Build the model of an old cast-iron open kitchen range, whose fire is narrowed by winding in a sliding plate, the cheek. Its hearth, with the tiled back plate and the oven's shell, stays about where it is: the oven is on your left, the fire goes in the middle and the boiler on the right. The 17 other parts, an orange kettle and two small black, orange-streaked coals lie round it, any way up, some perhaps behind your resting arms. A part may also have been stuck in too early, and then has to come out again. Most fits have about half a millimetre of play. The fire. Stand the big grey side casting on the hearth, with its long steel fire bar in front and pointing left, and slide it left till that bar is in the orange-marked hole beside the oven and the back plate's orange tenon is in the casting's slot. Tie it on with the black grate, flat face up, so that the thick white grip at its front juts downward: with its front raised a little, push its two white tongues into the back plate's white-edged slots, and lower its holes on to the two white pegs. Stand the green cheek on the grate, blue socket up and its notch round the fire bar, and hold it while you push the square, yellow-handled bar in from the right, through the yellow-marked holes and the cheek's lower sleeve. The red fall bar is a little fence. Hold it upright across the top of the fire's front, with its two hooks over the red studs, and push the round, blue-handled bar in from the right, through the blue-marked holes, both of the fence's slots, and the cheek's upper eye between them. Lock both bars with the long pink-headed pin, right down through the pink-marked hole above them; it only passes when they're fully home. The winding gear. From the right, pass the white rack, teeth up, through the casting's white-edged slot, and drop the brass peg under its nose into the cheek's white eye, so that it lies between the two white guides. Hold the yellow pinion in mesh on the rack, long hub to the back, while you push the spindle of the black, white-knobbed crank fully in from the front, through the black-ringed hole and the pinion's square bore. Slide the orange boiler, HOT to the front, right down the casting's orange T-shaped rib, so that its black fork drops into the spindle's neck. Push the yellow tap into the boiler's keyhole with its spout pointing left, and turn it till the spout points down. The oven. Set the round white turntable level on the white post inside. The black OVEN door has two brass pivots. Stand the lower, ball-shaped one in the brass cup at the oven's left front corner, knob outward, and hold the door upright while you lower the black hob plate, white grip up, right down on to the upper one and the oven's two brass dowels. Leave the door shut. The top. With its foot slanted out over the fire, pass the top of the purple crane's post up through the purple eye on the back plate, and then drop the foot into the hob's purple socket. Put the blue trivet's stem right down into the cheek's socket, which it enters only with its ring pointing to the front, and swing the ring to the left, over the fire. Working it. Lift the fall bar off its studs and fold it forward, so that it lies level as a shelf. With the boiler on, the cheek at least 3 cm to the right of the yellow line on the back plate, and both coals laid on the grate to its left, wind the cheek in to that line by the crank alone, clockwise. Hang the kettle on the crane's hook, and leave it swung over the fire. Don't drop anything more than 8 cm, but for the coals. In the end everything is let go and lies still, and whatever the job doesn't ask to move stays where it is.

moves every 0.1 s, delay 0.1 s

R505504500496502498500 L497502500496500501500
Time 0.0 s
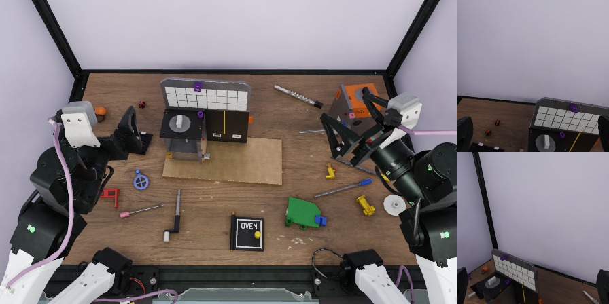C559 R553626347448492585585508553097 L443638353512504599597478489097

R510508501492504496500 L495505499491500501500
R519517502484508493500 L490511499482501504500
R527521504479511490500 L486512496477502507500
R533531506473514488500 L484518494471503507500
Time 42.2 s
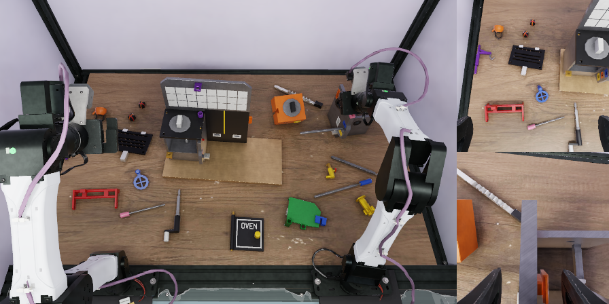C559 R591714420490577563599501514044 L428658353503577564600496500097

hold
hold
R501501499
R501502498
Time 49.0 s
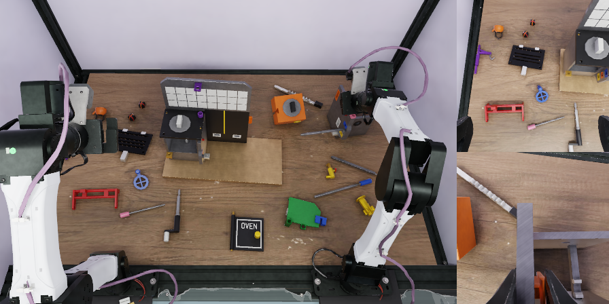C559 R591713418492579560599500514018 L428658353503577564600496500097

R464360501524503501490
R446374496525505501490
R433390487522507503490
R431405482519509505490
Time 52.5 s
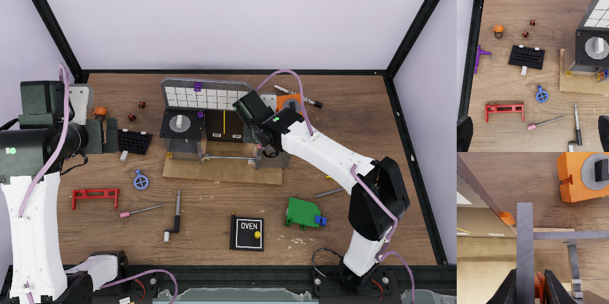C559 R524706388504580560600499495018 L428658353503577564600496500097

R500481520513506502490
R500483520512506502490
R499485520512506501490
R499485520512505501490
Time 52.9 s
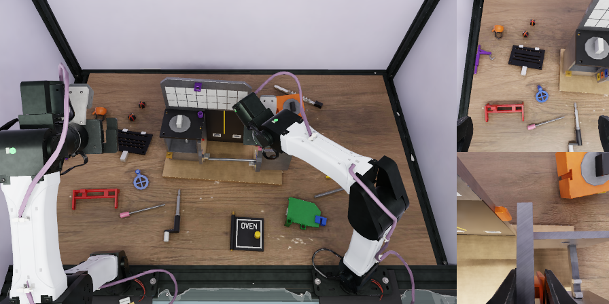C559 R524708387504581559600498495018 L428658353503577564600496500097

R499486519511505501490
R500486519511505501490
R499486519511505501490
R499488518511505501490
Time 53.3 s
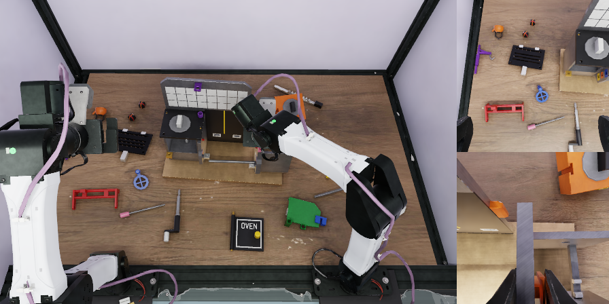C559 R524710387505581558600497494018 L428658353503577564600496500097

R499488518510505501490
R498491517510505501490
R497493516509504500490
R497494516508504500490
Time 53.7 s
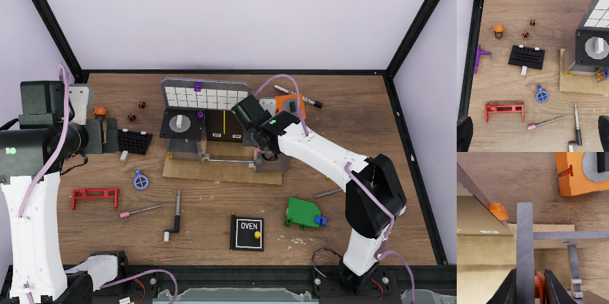C559 R524711388506581559600498494018 L428658353503577564600496500097

R495495515508504500490
R493497515508504501490
R493497514507504501490
R493497514507503501490
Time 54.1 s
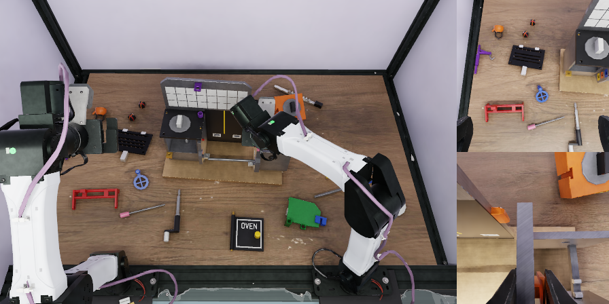C559 R524711388506580560600497493018 L428658353503577564600496500097

R494496513506503501490
R495496512506503501490
R495496512505503501490
R495496512505503501490
R495496512505503501490
R495496512505502501490
R495496512505502501490
R493497511504502501490
R490498511504501501490
R491498511504501501490
R491497511504501501490
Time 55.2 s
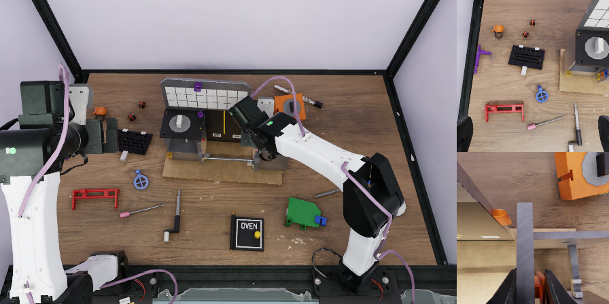C559 R523711389507579561600497492018 L428658353503577564600496500097

R491498511503501502490
R491497511503501502490
R491497511503501502490
R492497511503501502490
R492497510503501502490
R492497510503501502490
R492498510503501502490
R492497510503501502490
R492498510503501502490
R492497510503501502490
R492498510503501502490
R492497510503501502490
R492498510503501502490
R492497510503501502490
R492497510503501502490
R492498510503501502490
R492498510503501502490
R492498510503501502490
R492497510503501502490
R492497510503501502490
R492497510503501502490
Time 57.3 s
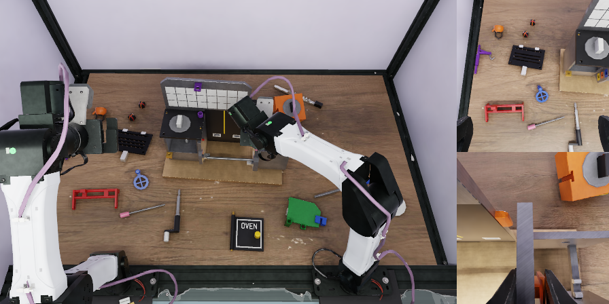C559 R523711389507579561600497492018 L428658353503577564600496500097

R493497508503500501490
R494497508503500501490
R494497507
R494497507
R485497507502499504490
R477496506502497506490
R473496506502496507490
R474495507502497507490
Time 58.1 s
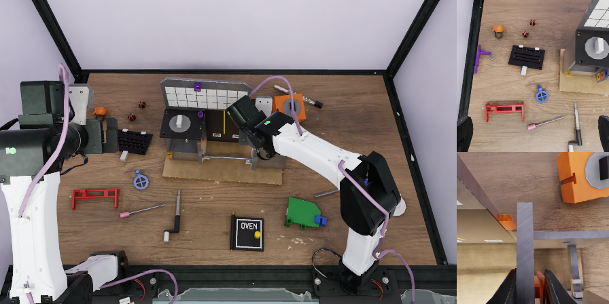C559 R522711390507578562600497492018 L428658353503577564600496500097

R476494508503498506490
R482496507502500504490
R486497507502500503490
R489498506502500502490
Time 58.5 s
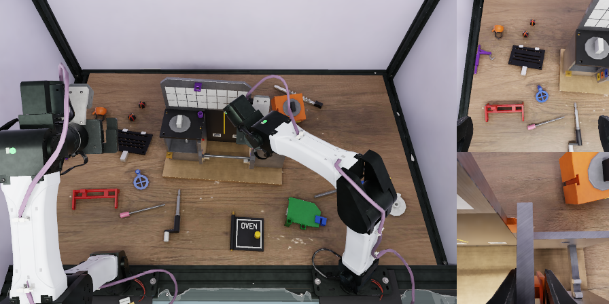C559 R521711391508578562600497491018 L428658353503577564600496500097

R492499506501500500490
R493500506
R490498505
R487497504502498502490
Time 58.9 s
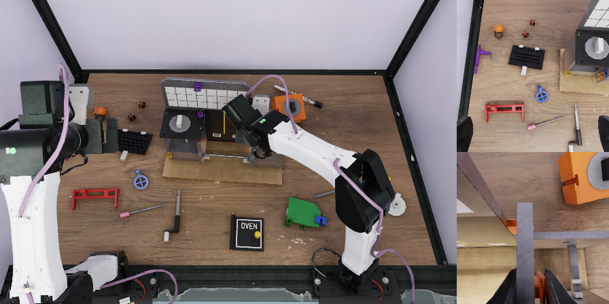C559 R520711391509578562599497489018 L428658353503577564600496500097

R487497503502498502490
R487497503502498502490
R487497503502498502490
R487497503502498502490
R487497503502498502490
R487497503502498502490
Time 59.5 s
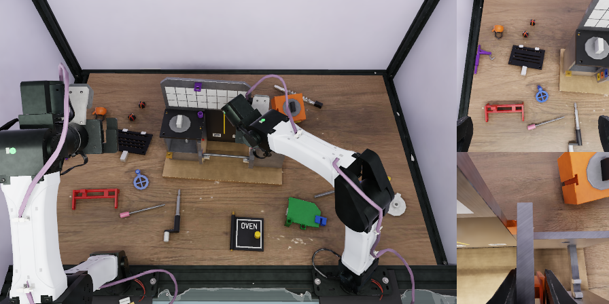C559 R520711391509578562599497489018 L428658353503577564600496500097

R488497503502498502490
R488497503502497502490
R488497503502497502490
R491496503501497502490
R494496503501497502490
R496495502501497502490
R499495502501497502490
R501495502501497502490
R504494501501497502490
R506495501501496502490
R507495500501496502490
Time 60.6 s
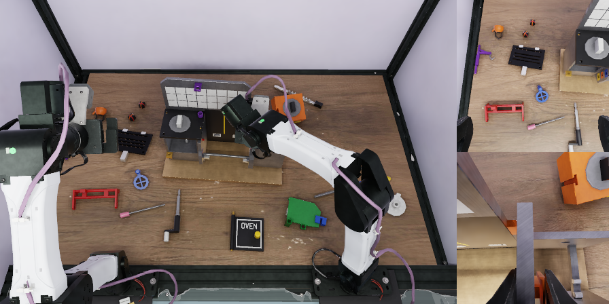C559 R520711391510578562599497488018 L428658353503577564600496500097

R503496500501496502490
R500498500500497502490
R500497500
R500497500
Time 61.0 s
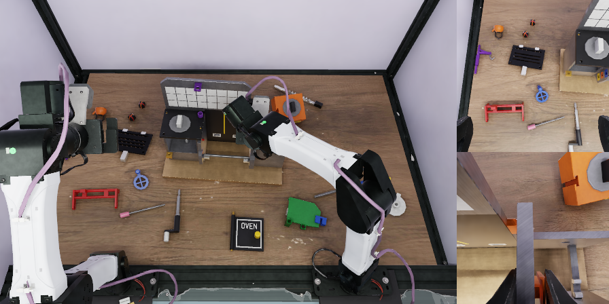C559 R521711391509577563599497490018 L428658353503577564600496500097

R500497500
R500497500
R500497501
R500497501
R500497500
R500497500
R501497501
R502497502
R501496502
R501496502
R501497502
R501496502
R501497502
R501497502
R501496502
R501497502
R501497502
R501496502
R501496502
R501497502
R501496502
R501497502
R501497502
R501497502
R501497502
R501497502
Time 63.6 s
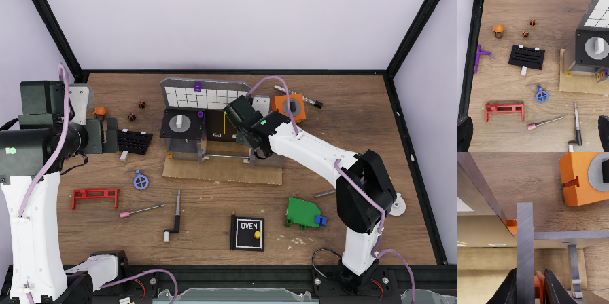C559 R521711391508577563600497491018 L428658353503577564600496500097

R501497501
R501497500
R501497500
R501497500
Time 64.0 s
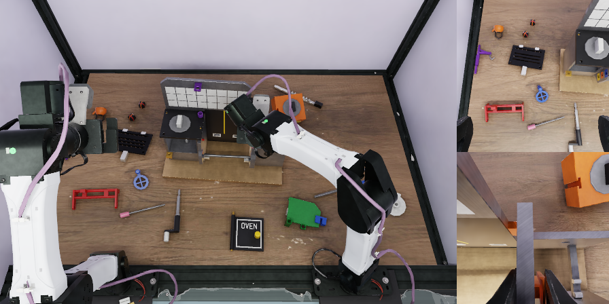C559 R521711392507578563600497493018 L428658353503577564600496500097

R501497500
R488495499501500504490
R478493499501498506490
R471492499501497508490
R475493499500498506490
R477494498500499504490
R483494500500501503490
R489494502501502502490
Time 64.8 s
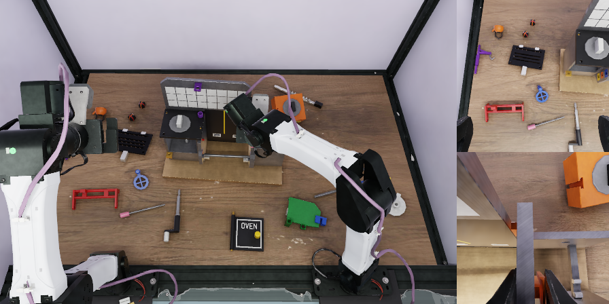C559 R520711392506578562600497493018 L428658353503577564600496500097

R492495502501503501490
R495495503502504500490
R498495505502505500490
R498495505502505500490
R495496503502504500490
R492496501502503501490
R491497501502502502490
R491497501502502502490
R491497501501502501490
R491497501501502501490
R491497501502503501490
R491497501502503501490
R492497501502503501490
R492497501502503502490
R491497501501503502490
R485498498500501504490
R478498496499500507490
R473499494498499509490
R470499492497498511490
R467499492497498512490
R467499492497498512490
R465499491497497513490
R462499489496496515490
R459500488495496516490
R456500487495495517490
R455500487495495518490
R455500487495495517490
R455500487495495517490
R455500487495495517490
R455500487495495517490
R455500487495495517490
R455500487495495517490
R455500487495495518490
R455500487495495517490
R457500488495496517490
R459500488496496516490
R463499489496496516490
R465499490496497517490
R465499490497497517490
R465499490497498516490
R464500490497499515490
R463500490497499514490
R462500490497499513490
R461500490496498512490
R461500490496497511490
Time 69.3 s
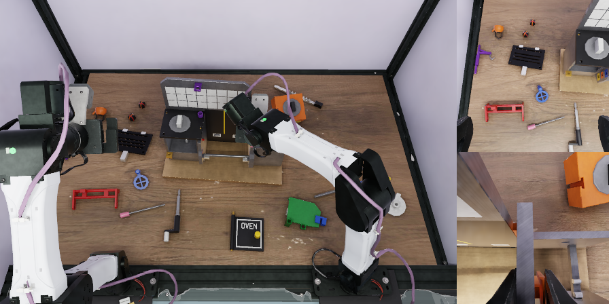C559 R520711392507578562600497493018 L428658353503577564600496500097

R462500490496495512490
R463500491496494513490
R463499491496493515490
R465499490497493516490
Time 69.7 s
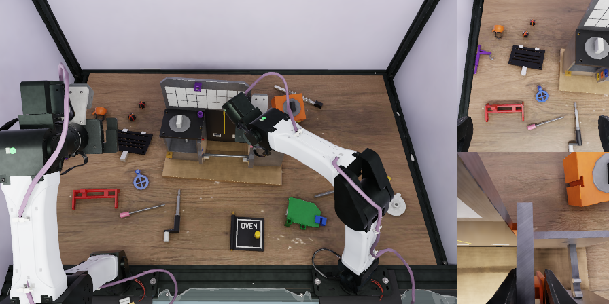C559 R520711392507579561600497492018 L428658353503577564600496500097

R464500490497495515490
R463500490497496514490
R463500490497496514490
R463500491497496514490
R463500491497496514490
R463500491497496514490
R463500490497496514490
R463500490497496514490
R463500491497496514490
R463500491497496514490
R466499491497496513490
R470499491498497513490
R473498492498497512490
R475498492498497511490
R478498492498498510490
R481497493499498510490
R485497493499499509490
R487496493499499508490
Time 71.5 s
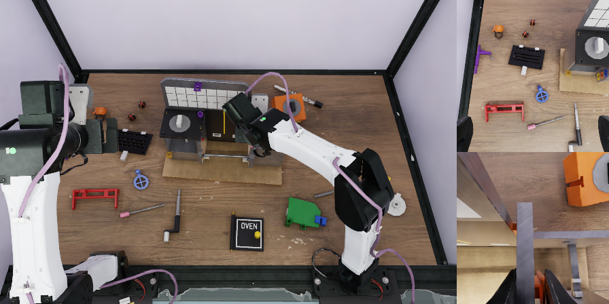C559 R520711392507579561600497492018 L428658353503577564600496500097

R490496494499499507490
R493495494500500507490
R496495495500500506490
R499495495500500505490
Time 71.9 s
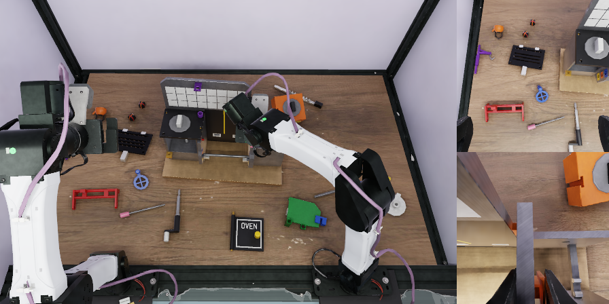C559 R520711392507578562600498492018 L428658353503577564600496500097

R501494495500501504490
R502494495500501503490
R502494495499501503490
R504494495500502503490
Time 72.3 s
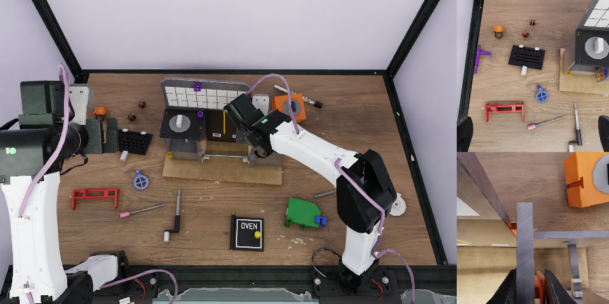C559 R520711392506578562600498493018 L428658353503577564600496500097

R507494496500502502490
R504495496500502502490
R500497496499502502490
R500498496499503502490
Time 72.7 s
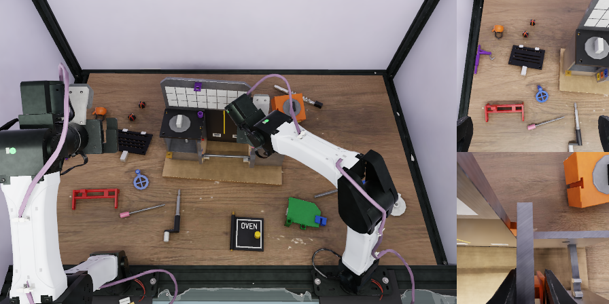C559 R520711392505578563600498494018 L428658353503577564600496500097

R500497496499503502490
R500497496499503502490
R500497496499503502490
R500497496500503502490
R500497496499503502490
R500497496499503502490
R500497496499503502490
R500497496499503502490
R500497496500503502490
R501497497500503502490
R502497497499503502490
R502497497500503502490
R502497497499503502490
R501497497500503502490
R502497497499503502490
R501498497499503502490
R502497497499503502490
R501497497500503502490
R502497498500503501490
R503497499500504500490
R503497500500504500490
R503496499500504500490
R503496499500504501490
R503496500500504500490
R503496500500504500490
R503496499500504500490
R503497499500504500490
R503496499500504501490
R492497497498502503490
R484498494497500505490
R482499494497500506490
R483497495498500505490
R484496497499501504490
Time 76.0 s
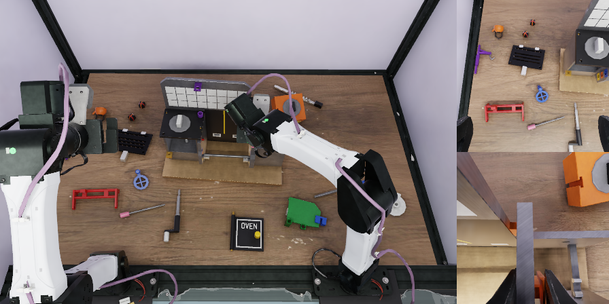C559 R520711392506578562600498493018 L428658353503577564600496500097

R489497499500503502490
R494498501500505501490
R497498502500505500490
R500499503501505500490
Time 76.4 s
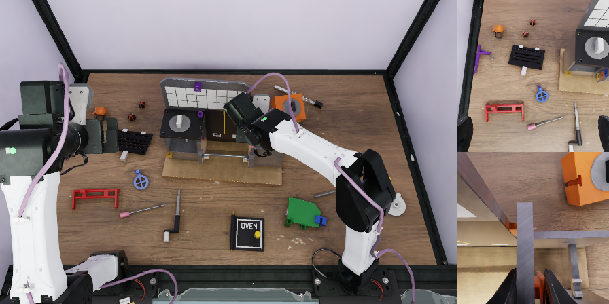C559 R520711392507579561600498491018 L428658353503577564600496500097

R500499503501505500490
R497499503501503500490
R494498502502502500490
R491497501502501500490
R488497501502500500490
R489497501
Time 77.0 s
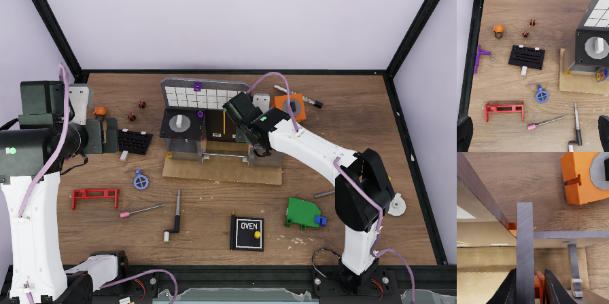C559 R520711392507579561599498490018 L428658353503577564600496500097

R489497501
R489497501
R489497501
R489497501
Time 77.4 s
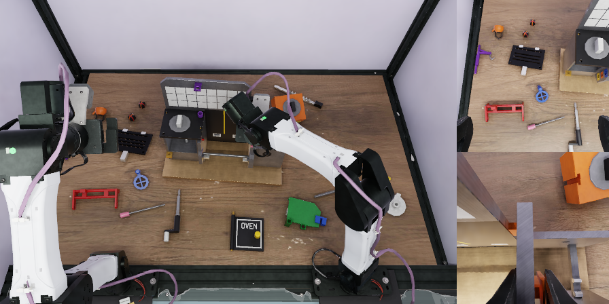C559 R520711392508579561599498490018 L428658353503577564600496500097

R489497502
R490496502
R490496502502498502490
R490496503502497502490
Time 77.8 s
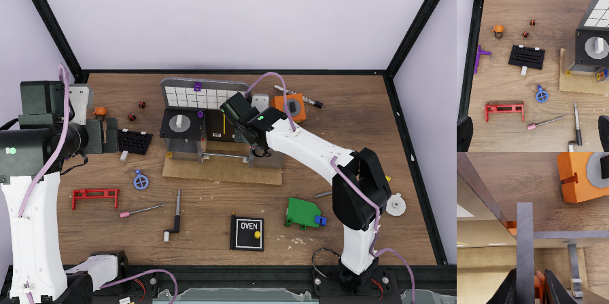C559 R520711391510579560599496487018 L428658353503577564600496500097

R490496503502497502490
R490496503502497502490
R484497500501496505490
R477497498500494508490
R472498496499493510490
R469498494498493512490
R466498493498492513490
R466498493498492513490
R464498492497492514490
R461499491497491515490
R458499490496490517490
R456499489496490518490
R454499488496490518490
R455499488496490518490
R455499489496490518490
R455499489496490518490
R455499489496490518490
R455499489496490518490
R455499489496490518490
R455499489496490518490
R455499489496490518490
R457499490496490517490
R458499490496491517490
R461499491497491517490
R464498492498491518490
R464498492498491518490
R463499492498492517490
R462499492498494516490
R461499492498494515490
R460500492498494513490
R460500492497492513490
R460500493497491512490
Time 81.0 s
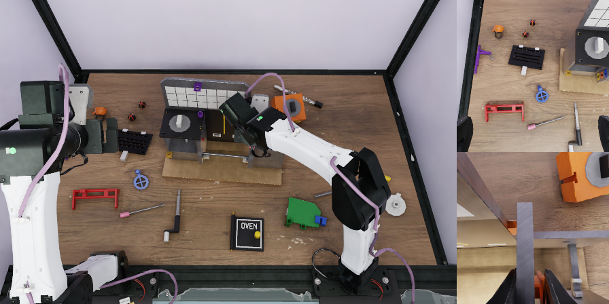C559 R520711391511579560599496486018 L428658353503577564600496500097

R461499493497489513490
R461499492496488514490
R462499492497488516490
R464498492497488518490
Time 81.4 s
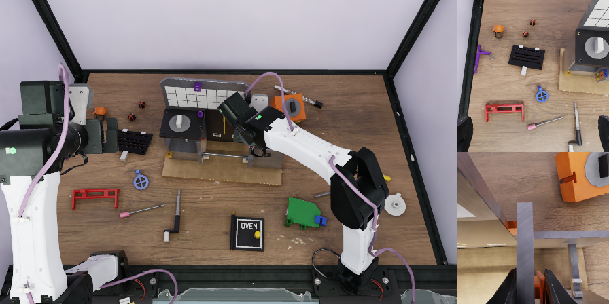C559 R520711391512579560599496486018 L428658353503577564600496500097

R463499492497489517490
R462499492498490516490
R462499492498490516490
R462499492498490516490
R462499492498490516490
R462499492498490516490
R462499492498490516490
R462499492498490516490
R462499492498490516490
R462499492498490516490
R466499493498490515490
R469498493498491514490
R472498494499491513490
R476498494499491512490
R479497494500492512490
R482497495500492511490
R485497495500492510490
R488496496500493509490
R492496497501493508490
R495495497501493507490
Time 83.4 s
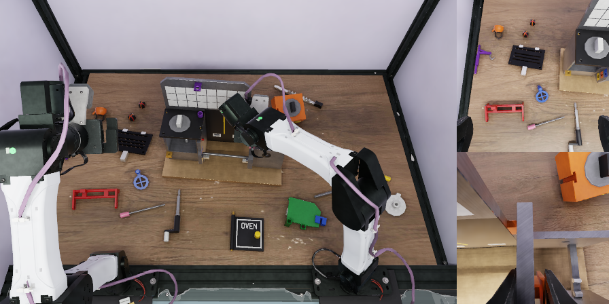C559 R520711391511579561599497486018 L428658353503577564600496500097

R498495498501494505490
R501494499501494504490
R500494499501495504490
R503494500501495503490
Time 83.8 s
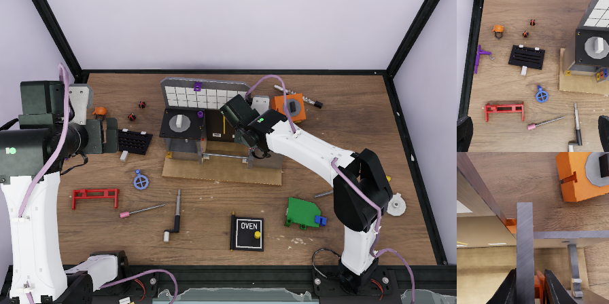C559 R520711391510578561599497487018 L428658353503577564600496500097

R506494500501496503490
R507494500501496502490
R504495501501496502490
R501497502501497502490
